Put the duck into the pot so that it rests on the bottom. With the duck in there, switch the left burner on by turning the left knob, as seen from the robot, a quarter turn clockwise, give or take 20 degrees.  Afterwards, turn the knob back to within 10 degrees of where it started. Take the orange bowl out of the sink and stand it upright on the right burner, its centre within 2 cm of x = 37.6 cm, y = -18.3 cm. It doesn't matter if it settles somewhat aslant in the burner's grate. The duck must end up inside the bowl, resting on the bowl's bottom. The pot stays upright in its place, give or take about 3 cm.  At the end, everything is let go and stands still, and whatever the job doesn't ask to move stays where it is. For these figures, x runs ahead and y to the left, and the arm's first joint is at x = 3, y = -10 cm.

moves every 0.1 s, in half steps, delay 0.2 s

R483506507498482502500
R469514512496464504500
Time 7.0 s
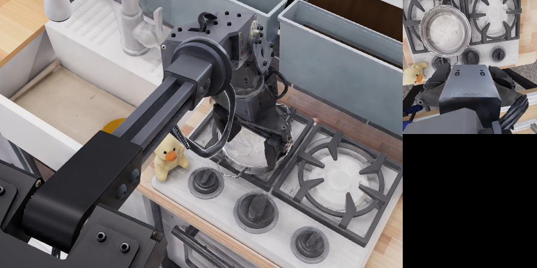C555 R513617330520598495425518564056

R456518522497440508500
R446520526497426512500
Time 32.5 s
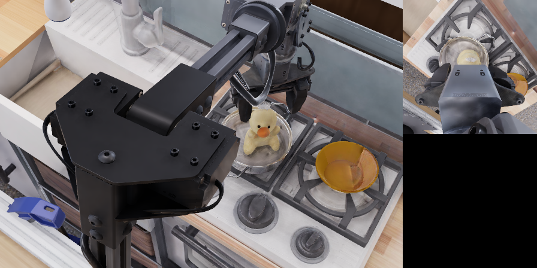C555 R520624347501600499403501477055

R494500506
R496498506
R496500504
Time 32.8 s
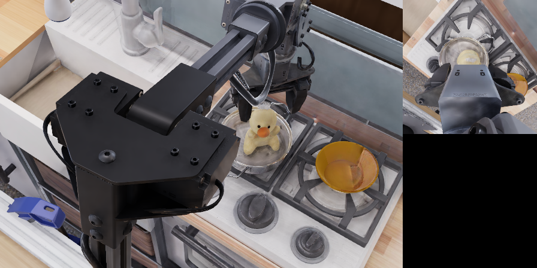C555 R519623348501600500403501477055

hold
hold
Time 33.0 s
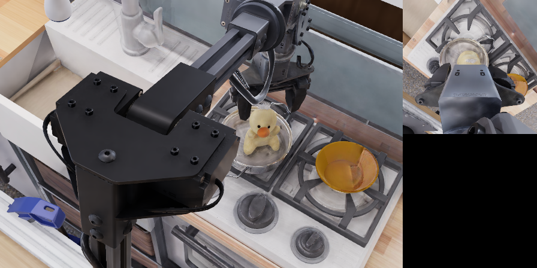C555 R519623348501600500403501477055

hold
hold
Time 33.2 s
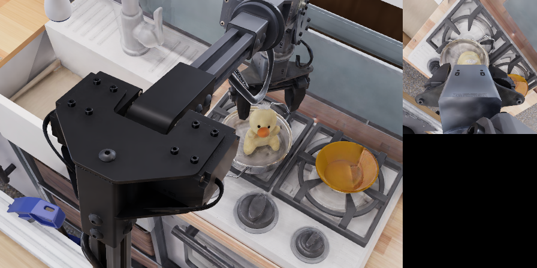C555 R519624348501600501403501478055

hold
R500524496
R498544496
R498548494
R495548492
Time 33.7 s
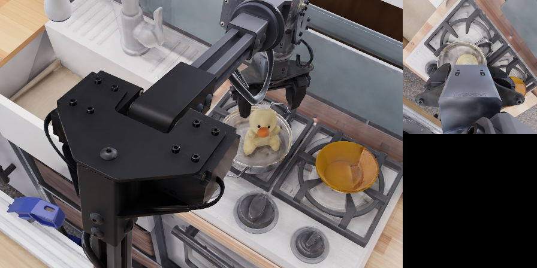C555 R520628349502600503403502478055

R498528494496500500461
R497512492496500500461
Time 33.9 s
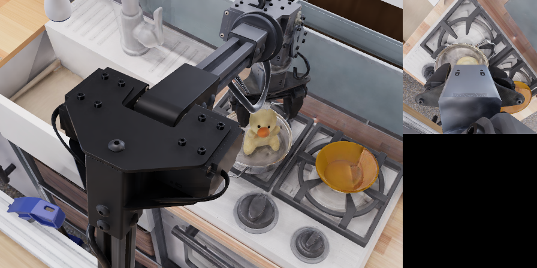C555 R520631349502600502403502478055

R500502494498500500475
R498502496498500500492
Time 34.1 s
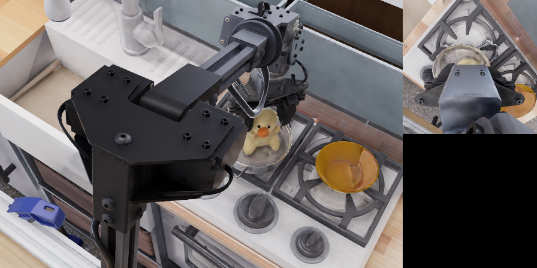C555 R519632349501600502402502478026

R500502496498500500492
R500502494498498500492
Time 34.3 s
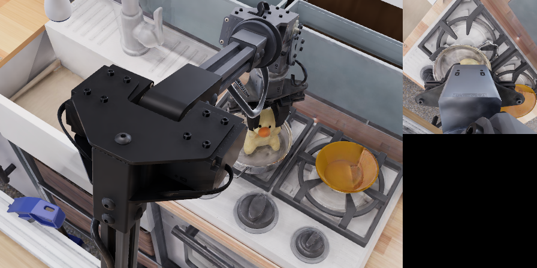C555 R519632349501600501402502478026

R500500496
hold
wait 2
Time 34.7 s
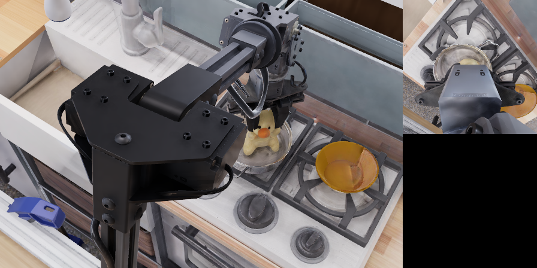C555 R519632348501600501402501478026

R500488498
R500478498
R502448498
R504418500
R526414496
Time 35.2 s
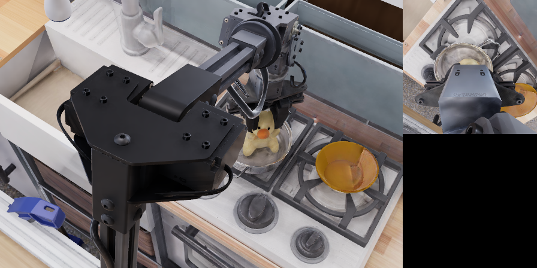C555 R518628347500600498402499478026

R547428484
R581464464502504500490
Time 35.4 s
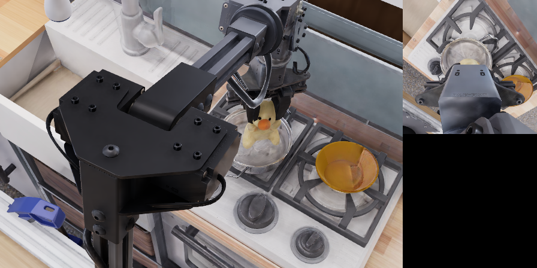C555 R519622348500600499403500477026

R616488449502506500490
R618516445500508500490
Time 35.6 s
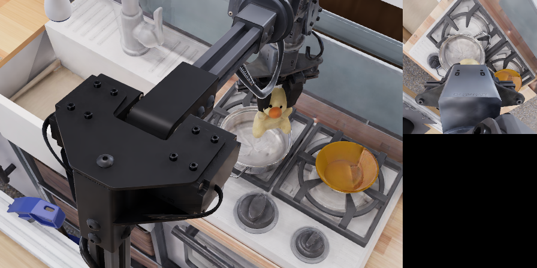C555 R528617344501600501403501475026

R604536450498508502490
R566548467498506502490
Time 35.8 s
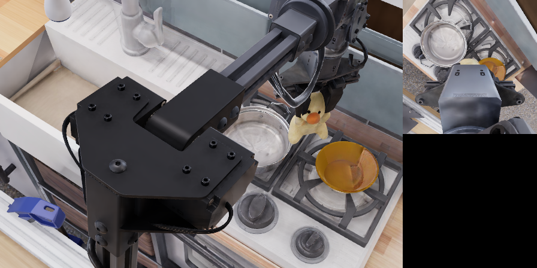C555 R537617340501600501403502477026

R537550485
R514530495
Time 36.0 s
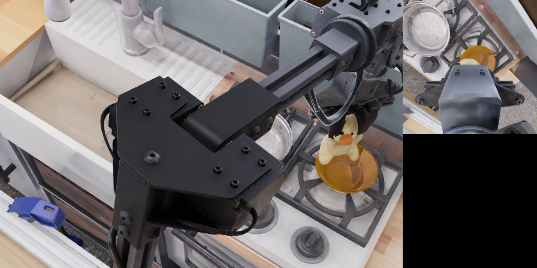C555 R544622336500600500402500480026

R504512496
hold
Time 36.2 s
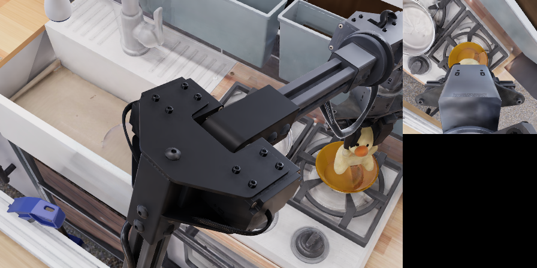C555 R546625336501600500402501481026

hold
hold
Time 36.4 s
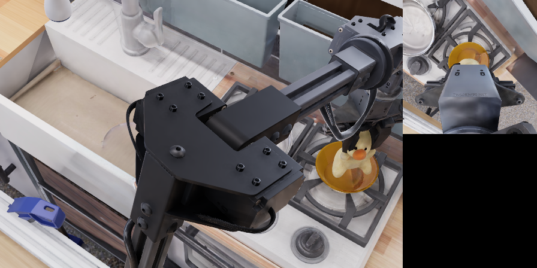C555 R546625336501600500402501481026

hold
hold
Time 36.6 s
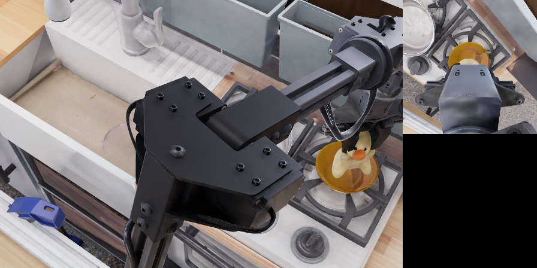C555 R546625336501600500402501480026

hold
R498518500
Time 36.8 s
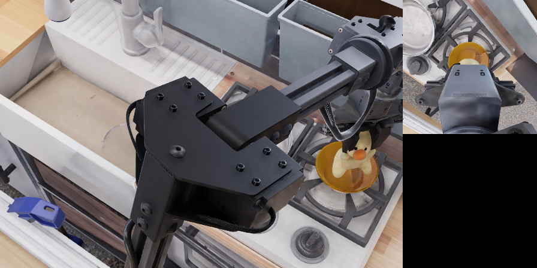C555 R546625336501600500402501480026

R498534500
R496538498
